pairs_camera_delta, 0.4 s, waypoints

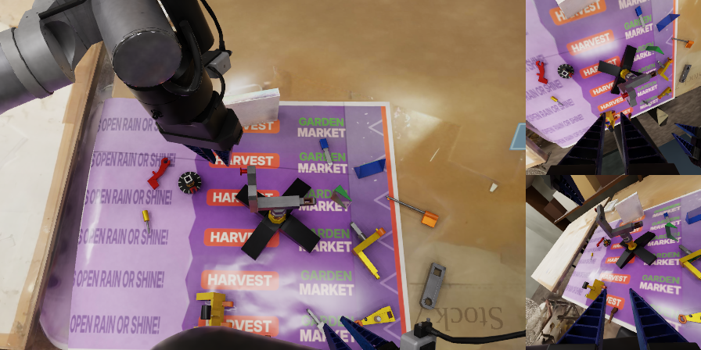R 112 228 650, -53 -54 65, 81 -11 58, 35. L -67 -25 672, 25 42 87, 92 17 -35, 23. Camera 862, 0 -34 -94

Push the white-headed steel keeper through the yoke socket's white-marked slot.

R: position x=+17 y=+26 z=+10 rotation rx=+7.8 ry=+8.7 rz=-12.2 grip=-1 | L: position x=-19 y=+6 z=+41 rotation rx=-2.3 ry=+6.9 rz=+4.0 grip=+1
